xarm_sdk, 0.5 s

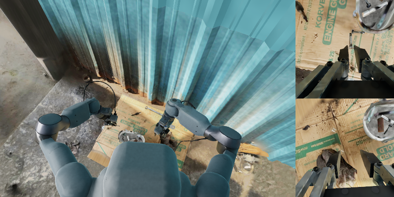R 383 -63 162, -34 24 -91, 57 82 0, 39. L 468 241 106, -4 -37 -93, -99 11 0, 12. Camera -16 -6 1479, 46 2 -89, 7 -100 1
right.set_servo_cartesian([382.8, -63.3, 162.2, 180.0, -24.6, 145.1])
right.set_gripper_position(330)
left.set_servo_cartesian([467.8, 241.0, 106.3, -179.9, -22.1, -96.5])
left.set_gripper_position(101)

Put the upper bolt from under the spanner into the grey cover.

right.set_servo_cartesian([382.0, -64.0, 161.3, 180.1, -24.7, 145.2])
right.set_gripper_position(332)
left.set_servo_cartesian([413.3, 172.7, 109.9, -179.8, -16.9, -86.1])
left.set_gripper_position(0)
